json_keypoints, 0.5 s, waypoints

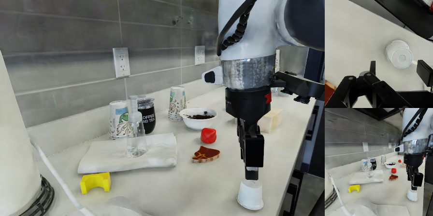R 227 203 78, -9 -6 -99, -60 80 1, 66. Camera 71 535 314, 76 -57 -31, -61 -79 -4
{"arm": {"points": [237.5, 210.2, 197.1, 253.0, 169.0, 77.4, 201.2, 237.7, 78.0]}}

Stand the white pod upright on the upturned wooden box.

{"arm": {"points": [229.1, 221.7, 198.2, 239.4, 176.9, 79.4, 189.5, 246.6, 79.7]}}
